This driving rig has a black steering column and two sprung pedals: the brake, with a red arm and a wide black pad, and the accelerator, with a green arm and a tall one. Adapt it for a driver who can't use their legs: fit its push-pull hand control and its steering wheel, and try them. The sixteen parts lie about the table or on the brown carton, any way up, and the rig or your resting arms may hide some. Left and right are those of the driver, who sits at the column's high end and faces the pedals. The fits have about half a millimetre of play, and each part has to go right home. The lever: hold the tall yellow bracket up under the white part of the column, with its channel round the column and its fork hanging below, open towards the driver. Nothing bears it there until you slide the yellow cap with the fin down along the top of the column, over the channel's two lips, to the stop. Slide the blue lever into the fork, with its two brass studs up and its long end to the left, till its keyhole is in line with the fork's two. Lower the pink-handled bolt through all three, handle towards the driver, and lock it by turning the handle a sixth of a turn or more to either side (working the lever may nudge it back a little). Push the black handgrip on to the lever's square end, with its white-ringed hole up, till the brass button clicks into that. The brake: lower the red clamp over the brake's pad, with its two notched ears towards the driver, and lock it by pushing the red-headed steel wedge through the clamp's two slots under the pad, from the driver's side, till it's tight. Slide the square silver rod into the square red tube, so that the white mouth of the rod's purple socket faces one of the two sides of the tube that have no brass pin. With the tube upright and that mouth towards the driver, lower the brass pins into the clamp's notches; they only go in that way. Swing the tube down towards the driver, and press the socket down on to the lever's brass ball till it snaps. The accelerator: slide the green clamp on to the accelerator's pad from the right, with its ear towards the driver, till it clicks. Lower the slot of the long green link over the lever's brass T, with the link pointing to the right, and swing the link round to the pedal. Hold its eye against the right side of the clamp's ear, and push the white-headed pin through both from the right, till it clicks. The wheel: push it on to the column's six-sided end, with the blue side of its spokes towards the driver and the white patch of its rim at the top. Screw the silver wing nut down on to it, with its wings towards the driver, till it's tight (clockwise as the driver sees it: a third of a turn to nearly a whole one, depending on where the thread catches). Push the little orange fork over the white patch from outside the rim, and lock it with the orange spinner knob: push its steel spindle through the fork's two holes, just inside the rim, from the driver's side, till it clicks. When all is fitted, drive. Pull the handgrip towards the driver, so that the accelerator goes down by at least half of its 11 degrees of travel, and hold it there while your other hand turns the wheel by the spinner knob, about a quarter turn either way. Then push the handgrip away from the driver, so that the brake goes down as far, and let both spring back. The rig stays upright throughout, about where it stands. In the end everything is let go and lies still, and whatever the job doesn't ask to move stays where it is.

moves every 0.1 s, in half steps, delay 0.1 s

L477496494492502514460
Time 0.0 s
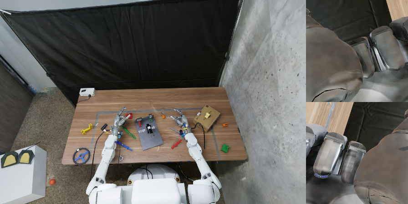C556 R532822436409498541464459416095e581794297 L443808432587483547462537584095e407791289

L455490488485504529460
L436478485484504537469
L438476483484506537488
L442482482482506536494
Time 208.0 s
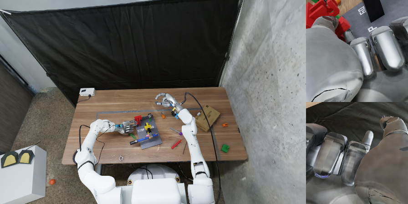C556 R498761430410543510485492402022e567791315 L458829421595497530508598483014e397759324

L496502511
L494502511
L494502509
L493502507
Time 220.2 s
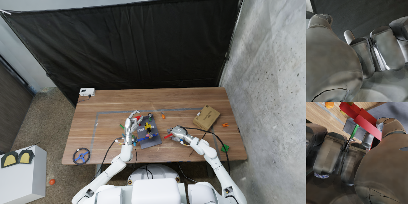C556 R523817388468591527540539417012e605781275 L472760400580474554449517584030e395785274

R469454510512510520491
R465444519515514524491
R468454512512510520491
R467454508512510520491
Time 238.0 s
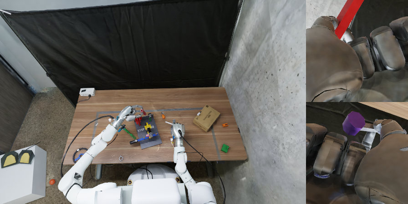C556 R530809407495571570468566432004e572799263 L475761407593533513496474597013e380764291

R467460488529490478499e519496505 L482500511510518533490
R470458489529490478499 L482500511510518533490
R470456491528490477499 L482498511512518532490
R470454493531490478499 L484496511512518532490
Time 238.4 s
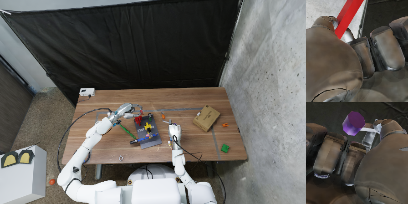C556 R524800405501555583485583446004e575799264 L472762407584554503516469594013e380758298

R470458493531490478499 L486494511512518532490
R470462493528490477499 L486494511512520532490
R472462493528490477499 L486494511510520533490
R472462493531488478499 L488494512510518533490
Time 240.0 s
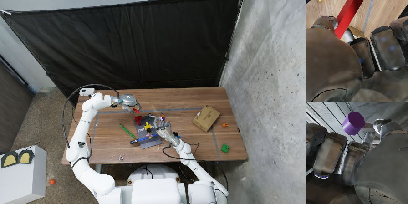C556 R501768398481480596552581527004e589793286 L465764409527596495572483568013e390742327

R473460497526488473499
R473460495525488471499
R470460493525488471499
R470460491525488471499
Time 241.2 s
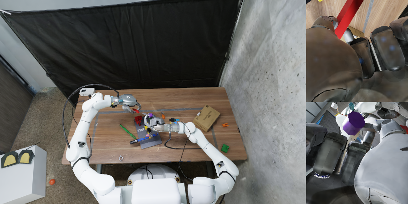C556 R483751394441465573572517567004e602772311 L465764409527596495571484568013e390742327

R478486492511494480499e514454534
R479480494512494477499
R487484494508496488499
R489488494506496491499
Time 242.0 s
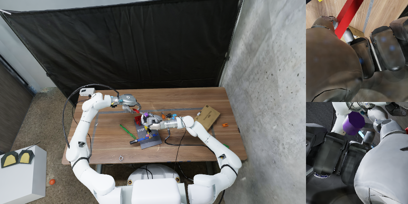C556 R478747393431470566570494571004e604762320 L465764409527596495571484568013e390742327

R489490496506496491499
R493492495
R495498497
hold
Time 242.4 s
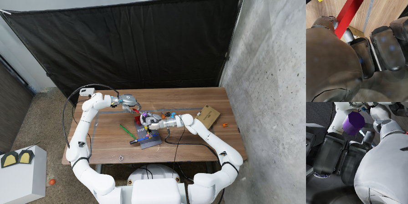C556 R476745392428472564568488572004e604758322 L465764409527596495571484568013e390742327

hold
R496504501
R493508505502496502499
R491510508
R492512510502496502499
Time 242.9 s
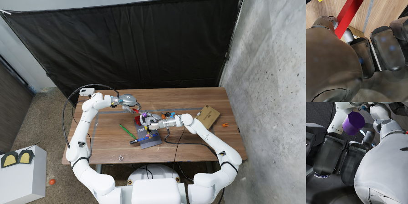C556 R475746393427471562567488573004e604758323 L465764409527596495571484568013e390742327

R493508505e496488513
R496504503e502484510
hold
hold
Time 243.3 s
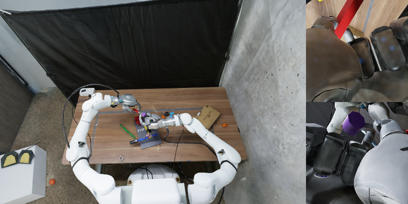C556 R474748394426470561566487574004e603758325 L465764409527596495571484568013e390742327

hold
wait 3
R502500502500498498499
R503502504
R501502504
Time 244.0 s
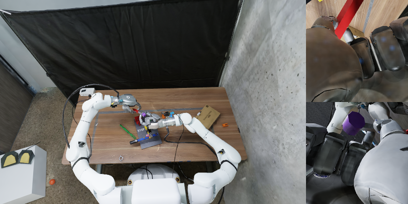C556 R475748394426471561566487574004e603757325 L465764409527596495571484568013e390742327

R496504503e501484508
R494504501e502482510
R497508505
R497508505
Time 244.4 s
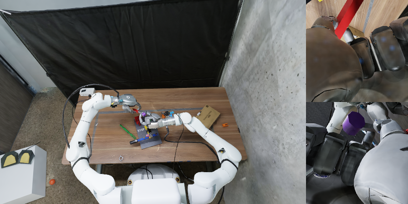C556 R474748395426471560566487574004e603755326 L465764409527596495571484568013e390742327

R497506505
R495508505
R493508507e498490511
R494510509e496488513
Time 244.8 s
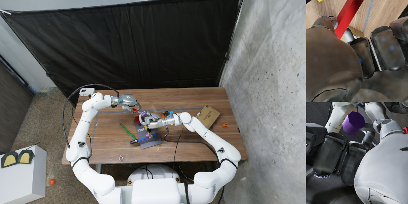C556 R474750396426471560566487574004e602755327 L465764409527596495571484568013e390742327

R494510509
R494510509
R494510509
R494510509
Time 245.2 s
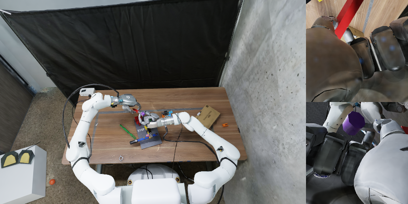C556 R472751397426471560566487574004e601754328 L465764409527596495571484568013e390742327

R494510509
R494510509e494488513
R494510509e496486513
R494510509
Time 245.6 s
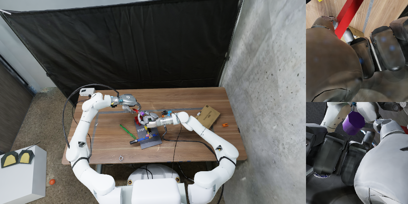C556 R471753399426471560566487574004e600754330 L465764409527596495571484568013e390742327

R492510510
R492510510
R494510509
R493510507
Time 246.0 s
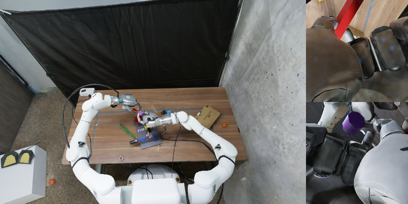C556 R470755401426471560566487574004e599754331 L465764409527596495571484568013e390742327

R494510509e494490511
R494510509e494488513
R494510509
R493510507
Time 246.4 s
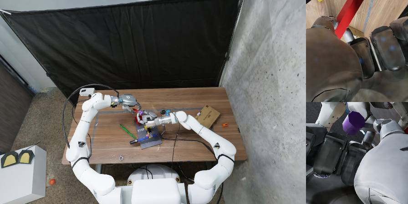C556 R469757402426471560566487574004e597753333 L465764409527596495571484568013e390742327

R493508507
R495506505
R497504505
R499504504 L504496499
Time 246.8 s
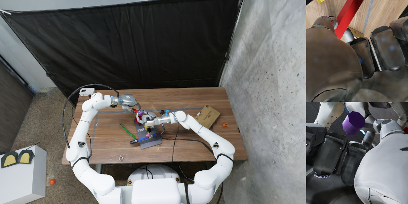C556 R468758403426470560565487575004e596754334 L464764410527596495571484568013e390742327

R500504502 L504496499
R500502502 L504496499
L504496499
L504496499
R500504502 L504498499
R500502500500500498522 L504498499
R500500500500500500522 L504496499
R500500500500498500514 L504498499
L496502501
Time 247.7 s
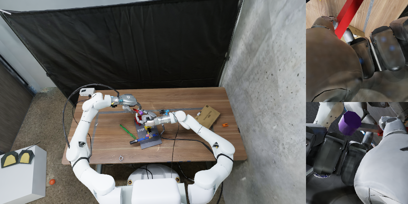C556 R468758404426471560565487575019e596754334 L465764409528596494572483568013e390742327

R504502491 L496502501
R511502484 L496502501
R520508478 L496502503
R522510478
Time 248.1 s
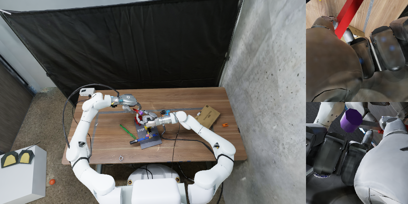C556 R470759402425471560565487575020e597753333 L465764409527596495572484568013e390742327

R517508483e520486488
R514504485e517484491
R512504486
R512504486
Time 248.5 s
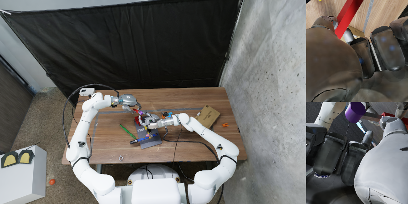C556 R473760400425471560565487575020e601752330 L465764409527596495572484568013e390742327

R512504486
R512506486
R510506486
R506504489
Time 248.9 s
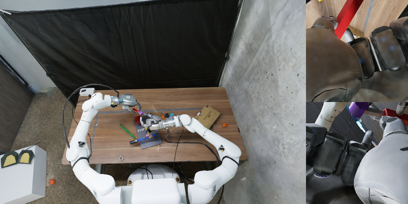C556 R476761398425471560565487575020e603751329 L465764409527596495571484568013e390742327

R503502493
R501502496
R499502496
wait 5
R516476485493504505500
R529454472488508512500
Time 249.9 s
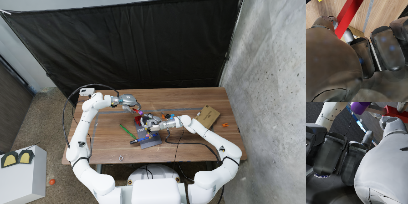C556 R477761396426471560565488575020e604751327 L465764409527596495571484568013e390742327

R535444467488508512500
R533446468486508513500
R535444471486510513500
R535446471486510513500
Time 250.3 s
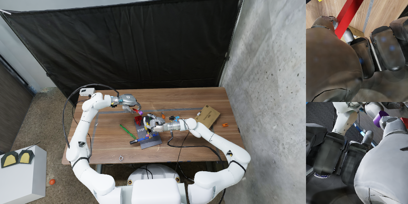C556 R484750391433470568570502571020e612746319 L465764409527596495571484568013e390742327

R538446477484510513500 L499510504496490491490
R541444482482510515500 L499522508493480483490
R536454487486508513500 L496530503491480485490
R539458501484510515500 L498534500491478483490
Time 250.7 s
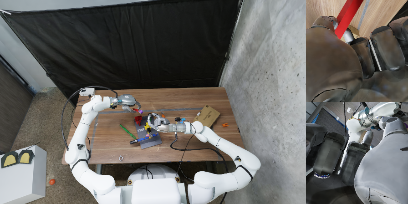C556 R492739387441473576574518565020e618739310 L465766411535594495564481574013e388745323

R547454514479514518500 L499534504490474479490
R532470510486510513500 L496530499492484487490
R531472513486510513500 L498532498489484486490
R541466523479512518500 L501526506490476477490
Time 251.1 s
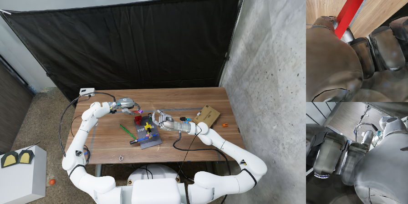C556 R499732389449476583576534556020e621734304 L464771413546589495550479584013e384750316

R532474519488510512500 L498526500491482485490
R535480522484510513500 L499534496491482485490
R547474534477514518500 L501528506490476479490
R535482524486510511500 L498528500492484487490
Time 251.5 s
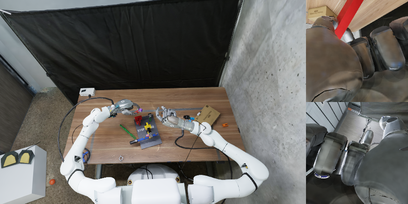C556 R506726394458482589575549545020e621735299 L464775415557582498534478592013e382753309

R528492531488508510500 L499528496492486487490
R534494551484510513500 L501520504493480483490
R534492553484510513500 L500526502491482485490
R531492555486510513500e487562508 L504530497491484485490
